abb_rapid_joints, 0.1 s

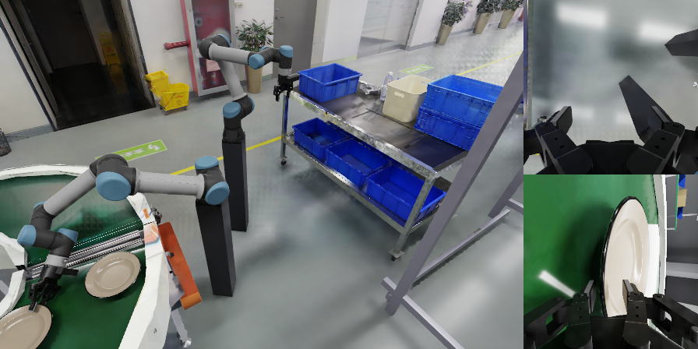R joints -331 -24 53 15 43 54, -529 -955 55, -7 -88 -48, -4 -47 88, 32. L joints -204 -115 115 -89 -91 17, 331 296 409, -2 -1 -100, -66 -75 2, 85. Camera 409 -1406 1165, -10 77 -62, 99 12 0
T_ROB_R: MoveAbsJ [-330.8,-23.5,53.2,14.6,42.7,54.5], vmax, fine, tool0;
T_ROB_R: g_MoveTo 32.1;
T_ROB_L: MoveAbsJ [-203.6,-115.5,115.2,-88.6,-91.1,17.3], vmax, fine, tool0;
T_ROB_L: g_MoveTo 84.9;

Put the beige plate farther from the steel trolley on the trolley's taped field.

T_ROB_R: MoveAbsJ [-330.6,-22.7,52.4,14.6,42.9,54.8], vmax, fine, tool0;
